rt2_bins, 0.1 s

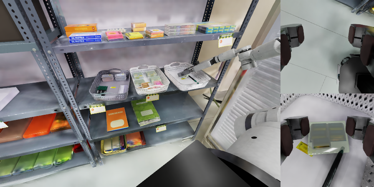R 657 -866 25, 75 13 -64, 14 -99 -3, 77. L 450 435 -68, 28 -2 -96, 1 -100 3, 102. Base. Head -33 38. Camera 46 -33 545, 67 -42 -61, -54 -84 -1

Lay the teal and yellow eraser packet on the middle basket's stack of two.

0 130 130 130 128 128 128 64 128 128 128 128 128 128 0 128 128 128 128 128
